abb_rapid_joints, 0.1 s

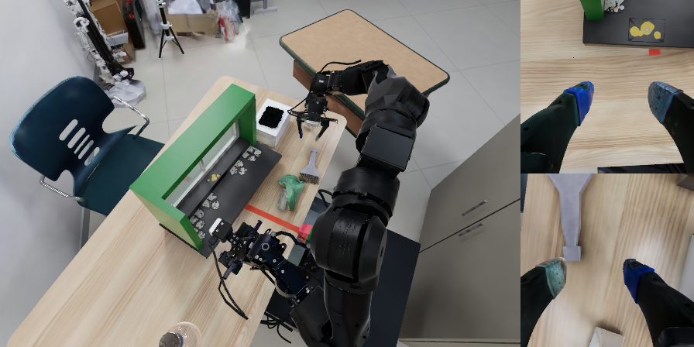R joints 30 60 -62 41 -47 37 66, 187 -318 63, -9 48 -87, 98 20 1, 47. L joints 20 -32 11 120 -24 19 56, 236 172 133, 56 -5 -83, -8 -100 0, 47. Camera 66 328 902, 22 -45 -87, -90 -44 0
T_ROB_R: MoveAbsJ [30.0,59.5,-62.5,41.4,-47.5,37.4,65.9], vmax, fine, tool0;
T_ROB_R: g_MoveTo 46.6;
T_ROB_L: MoveAbsJ [19.7,-31.7,11.5,120.4,-24.4,19.0,55.8], vmax, fine, tool0;
T_ROB_L: g_MoveTo 47.3;

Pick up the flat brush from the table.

T_ROB_R: MoveAbsJ [25.3,61.5,-60.6,47.7,-43.5,38.3,60.9], vmax, fine, tool0;
T_ROB_R: g_MoveTo 45.8;
T_ROB_L: g_MoveTo 45.6;
